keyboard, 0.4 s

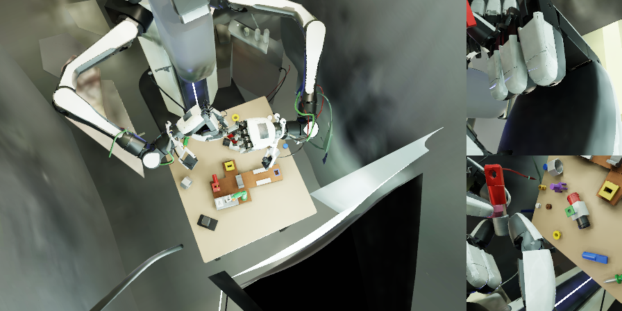R -30 1210 439, 60 70 40, -43 70 -58, 16, tips 44 94 64, 45 52 70, 22 75 5, 35 74 -9, 46 75 -28. L -9 1203 422, -75 34 57, -59 -73 -34, 25, tips 39 -99 72, 39 -47 74, 22 -73 14, 36 -74 -2, 51 -73 -16. Camera 1452, 0 96 28, 100 0 0

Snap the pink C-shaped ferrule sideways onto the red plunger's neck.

R> x16 L> a1 x11
